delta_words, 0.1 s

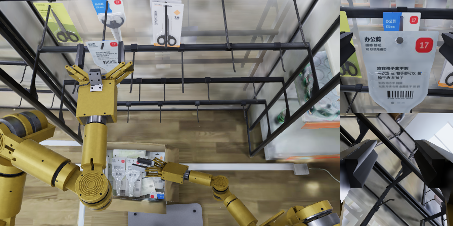R -161 1314 248, -94 21 25, -33 -71 -63, 43. L -184 661 437, -6 16 99, 100 0 6, 89. Camera 1909, -1 94 35, 100 1 0

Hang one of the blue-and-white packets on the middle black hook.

R right 0 open 1 L right 3 near 14 tipaway 3 open 1
